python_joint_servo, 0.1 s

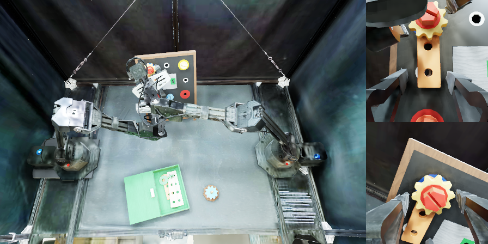R joints -9 40 -43 -73 71 59, 286 109 285, 94 20 -26, 29 -88 38, 58. L joints 6 24 19 91 94 47, 259 106 215, 99 14 7, 14 -99 -1, 48. Camera -286 -20 962, 44 -1 -90, -1 -100 0
right.servo_j([-0.163, 0.703, -0.756, -1.277, 1.242, 1.028])
right.gripper.move(0.058)
left.servo_j([0.109, 0.427, 0.336, 1.593, 1.647, 0.828])
left.gripper.move(0.048)

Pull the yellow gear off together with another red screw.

right.servo_j([-0.163, 0.719, -0.765, -1.272, 1.243, 1.024])
right.gripper.move(0.059)
left.servo_j([0.101, 0.443, 0.358, 1.660, 1.645, 0.798])
